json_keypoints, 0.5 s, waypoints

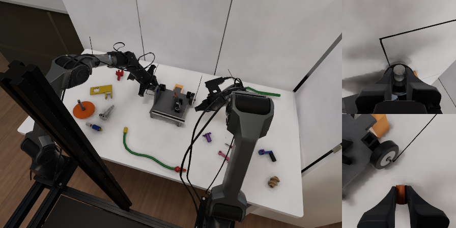R 435 -182 45, 33 38 -86, 66 -75 -7, 20. L 478 72 38, 21 -48 -85, 96 -7 28, 20. Camera -159 -195 799, 55 16 -82, 29 -96 0
{"right": {"points": [394.8, -227.7, 148.1, 421.6, -167.2, 46.0, 447.8, -196.9, 43.1]}, "left": {"points": [452.8, 129.3, 140.9, 497.1, 70.8, 43.9, 459.0, 73.6, 32.9]}}

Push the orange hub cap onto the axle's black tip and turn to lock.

{"right": {"points": [394.6, -227.6, 124.4, 429.0, -175.8, 21.3, 441.5, -191.3, 19.6]}, "left": {"points": [452.8, 129.3, 140.9, 487.7, 71.6, 41.1, 468.5, 73.0, 35.6]}}
